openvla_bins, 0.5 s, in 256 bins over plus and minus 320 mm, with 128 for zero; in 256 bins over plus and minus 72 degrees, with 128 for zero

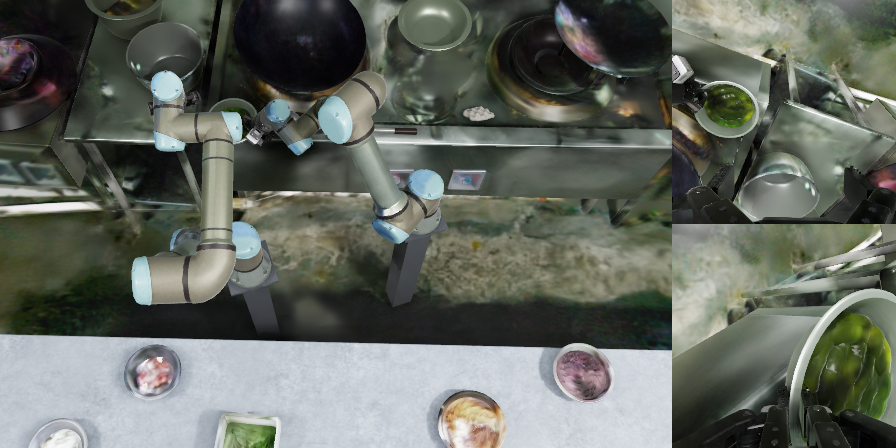R -312 -339 2287, -42 9 90, -75 -60 -28, 12. L -477 -348 1848, -18 -1 98, -94 29 -17, 88. Camera 1920, 0 -46 -89

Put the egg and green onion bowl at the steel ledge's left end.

128 127 127 128 128 128 13 128 128 128 128 128 128 255
